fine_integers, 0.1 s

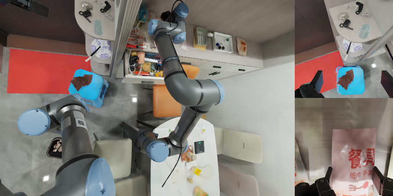R 784 -132 283, 4 2 -100, 36 -93 0, 60. L 379 373 645, 49 0 -87, 0 -100 0, 88. Camera 143 60 1086, 19 -30 -94, 29 -89 34
78380,-13192,28319,-30784,-5802,-736,6030,37883,37331,64530,30371,64,7991,8759

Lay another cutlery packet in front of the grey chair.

78408,-13623,28527,-30787,-5768,-767,4011,37883,37332,64532,30372,64,7991,8760
